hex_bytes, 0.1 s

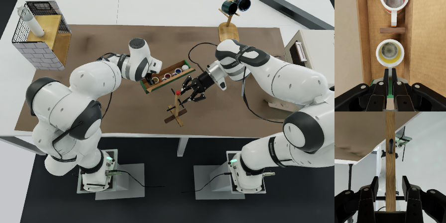R 75 879 460, -78 43 -46, 50 0 -87, 42. L -103 1019 636, 7 100 5, 48 1 -88, 8. Camera 1079, 0 92 40, 100 0 0

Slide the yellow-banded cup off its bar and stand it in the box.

80080080080080080084780080E815800800800FFF
